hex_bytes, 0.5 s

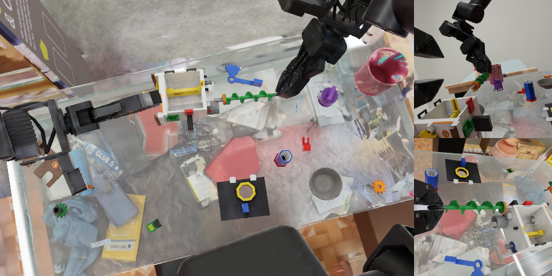R 165 838 275, -44 75 -49, -9 51 86, 7. L -105 766 234, 92 18 35, -25 95 16, 31. Camera 961, 0 98 20, 100 0 0

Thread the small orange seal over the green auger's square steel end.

73D83A8018037FD808FFF81B87C79E6B37EA383B0E
